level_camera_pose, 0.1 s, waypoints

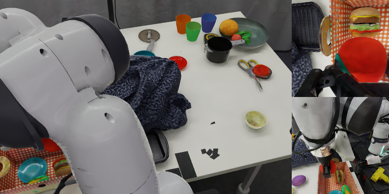R -300 824 548, 35 94 7, -91 35 -22, 72. Camera 965, 0 75 66, 100 0 0
R425706387535594507409535478072

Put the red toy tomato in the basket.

R425719390533594507409534476032
